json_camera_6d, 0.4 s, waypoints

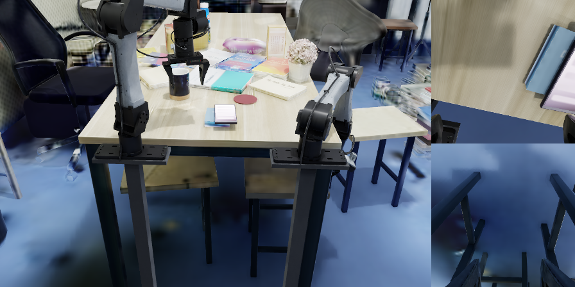R 441 127 1553, -13 81 57, -2 57 -82, 46. L -91 -194 1222, 4 90 44, 96 -15 22, 91. Camera 580, 0 -87 -50
{"right": {"position": [0.441, 0.127, 1.553], "rotation": [0.992, 0.116, 0.053, -0.023, 0.574, -0.819], "gripper": 0.046}, "left": {"position": [-0.091, -0.194, 1.222], "rotation": [-0.263, -0.416, 0.870, 0.964, -0.154, 0.218], "gripper": 0.091}}

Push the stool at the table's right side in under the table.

{"right": {"position": [0.416, 0.129, 1.550], "rotation": [0.981, 0.160, 0.109, -0.002, 0.569, -0.822], "gripper": 0.045}, "left": {"position": [-0.040, -0.188, 1.237], "rotation": [-0.144, -0.481, 0.865, 0.989, -0.066, 0.129], "gripper": 0.092}}
